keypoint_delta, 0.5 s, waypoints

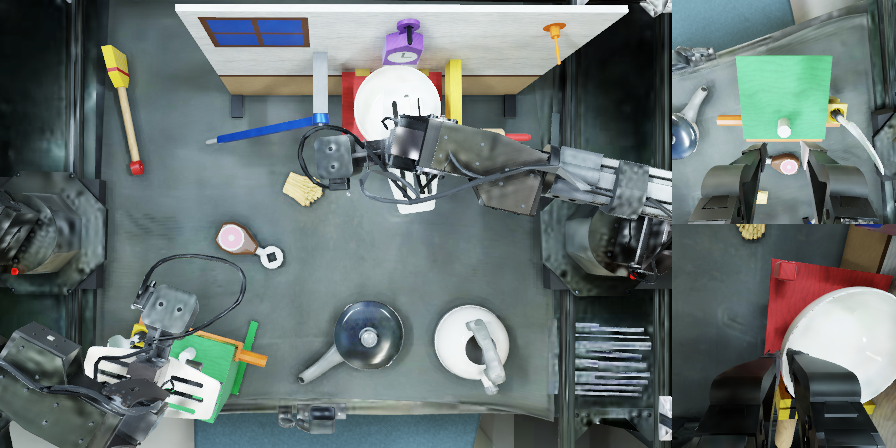R 106 672 117, -2 99 16, -13 -16 98, 3. L -195 655 -173, 1 100 0, -96 0 28, 33. Camera 868, 2 100 2, 100 -2 0

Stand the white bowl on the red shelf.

R499514503499499501500501492 L500500500496500501504500499
